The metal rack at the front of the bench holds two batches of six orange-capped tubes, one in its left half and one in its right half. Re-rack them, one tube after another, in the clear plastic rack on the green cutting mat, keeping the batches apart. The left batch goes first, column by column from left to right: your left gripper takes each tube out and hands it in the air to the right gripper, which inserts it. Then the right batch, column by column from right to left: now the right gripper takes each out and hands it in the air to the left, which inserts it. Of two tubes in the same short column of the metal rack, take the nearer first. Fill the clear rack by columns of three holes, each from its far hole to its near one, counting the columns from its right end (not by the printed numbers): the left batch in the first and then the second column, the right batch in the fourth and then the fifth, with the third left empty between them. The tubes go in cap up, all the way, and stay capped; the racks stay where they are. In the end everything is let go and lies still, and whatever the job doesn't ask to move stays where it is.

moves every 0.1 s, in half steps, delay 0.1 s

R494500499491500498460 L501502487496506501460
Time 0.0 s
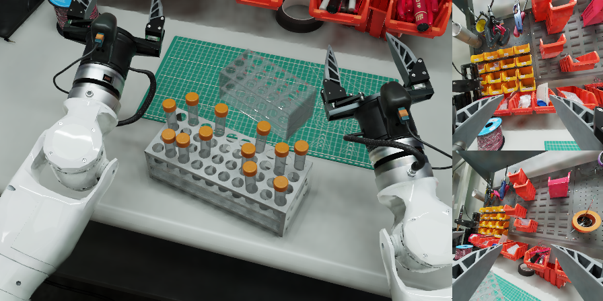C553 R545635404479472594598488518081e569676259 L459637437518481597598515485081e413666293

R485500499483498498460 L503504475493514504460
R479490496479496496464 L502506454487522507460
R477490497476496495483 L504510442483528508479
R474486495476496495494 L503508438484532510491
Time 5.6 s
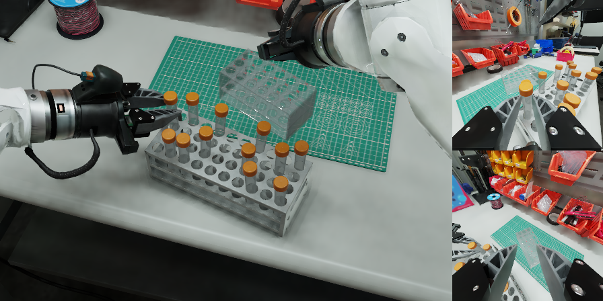C553 R517632400471566570592500538032e587611296 L478660394587535535537503407015e391643292

R450466495498490498500e480440511 L500424502
R452462496499490494500 L505402503502496500490
R448464495497488497500 L507388505502492500490
R450468495498490498500 L536396515504492499504
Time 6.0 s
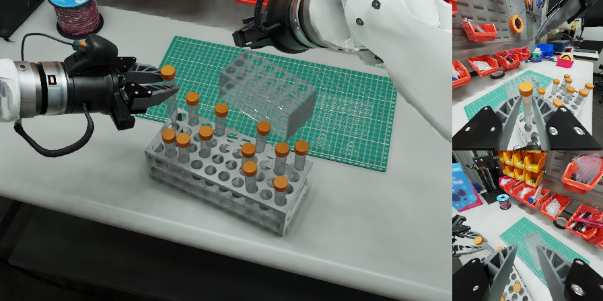C553 R508626399467568566590500544032e583602298 L479645395586536537539502408015e391640295

R458472495498492498500e474448504 L561414528504492501500
R466478495498492498500e479448498 L586452528504494499490
R478478501499494496500 L590474529504494499490
R484488499 L568494520500496500504
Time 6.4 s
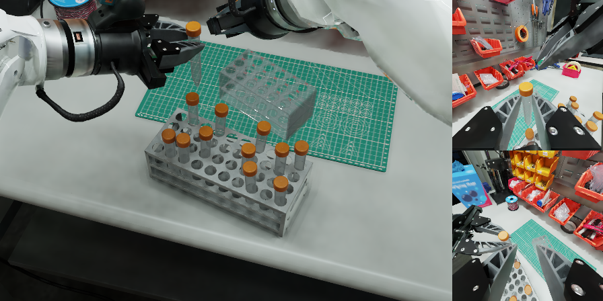C553 R500620398464569562587500550032e578593299 L493632401582536544546504411015e398640304

R485492497 L545492511
R493498497e498474492 L516496509502498500490
Re500476492 L507500503e496492501
R504500501 L500500500500500500504e491492498
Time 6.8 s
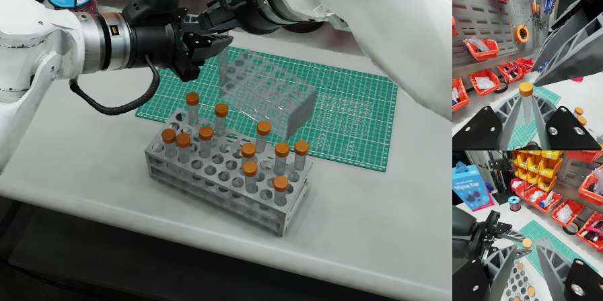C553 R498619398464570562586500550032e576590299 L498631403582535545547504412015e403641308

hold
L498498500500500500490
hold
L500498500500500498504
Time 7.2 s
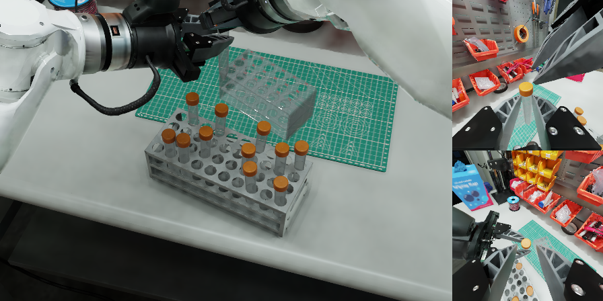C553 R498619398464570562586500550032e576589299 L498632403582535545546504411015e402641308

hold
L498500500500500500490
hold
L500500500500500500504
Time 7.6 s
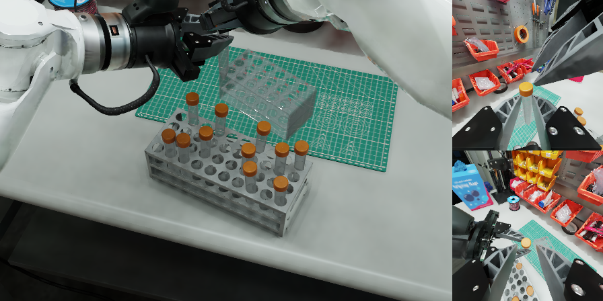C553 R498620398464570562586500551032e576589299 L498631403582535545546504411015e402641308

hold
L502500500500500500490
R495504507
R488510513 L500500500500500500504
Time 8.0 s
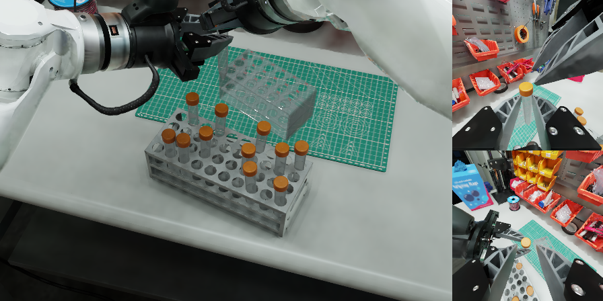C553 R498620398464570562586500551032e576589299 L498631403582535545546504411015e402641308

R487518515
R487524515e485478499 L502500500500500500490
R493520514e489470494
R503510512 L500500500500500500504
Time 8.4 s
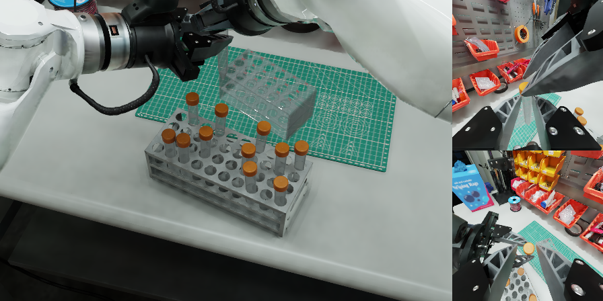C553 R495623401463569562586501551032e573588300 L498631403582535545546504412015e402641308

R502504508
R497504503 L500500500500500500490
R498502500500500500482e496480493
R500502500500500500482e496480493 L500500500500500500504
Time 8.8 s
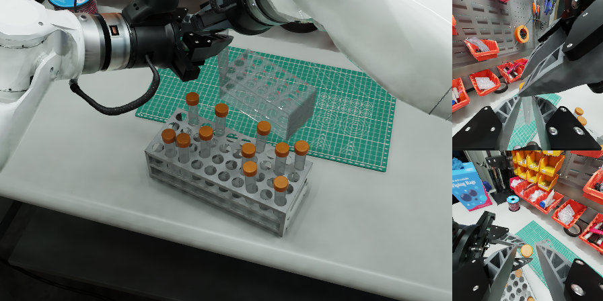C553 R495624402464570562586500551028e572586299 L498631403582535545546504412015e402641308

R504500501500500498489
R500500500500500500494 L500500500500500500490
R500500500500500502494
R500500500500500500494 L500500500500500500504
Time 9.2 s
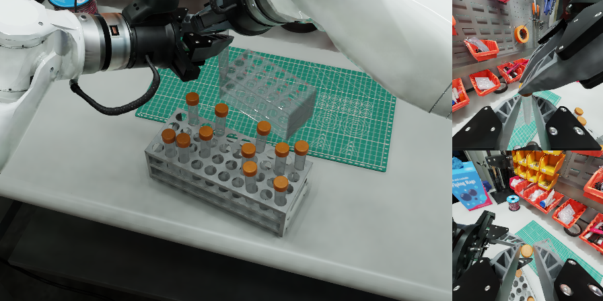C553 R495624402464570562586500551020e572584299 L498631403582535545546504411015e402641308

R500500500500500500504
L500500500500500500490
hold
L500500500500500500504
